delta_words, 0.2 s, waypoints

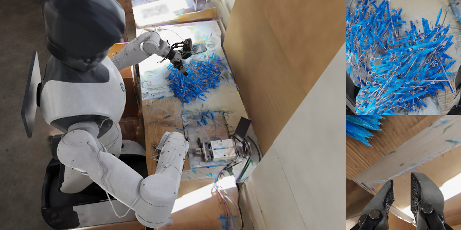R 0 1128 433, 0 100 0, 90 0 -44, 19. L 84 1016 980, 80 59 -10, -14 1 -99, 120. Camera 1202, 0 84 55, 100 0 0

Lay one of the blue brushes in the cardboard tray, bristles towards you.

R left 4 away 31 ccw 20 open 1
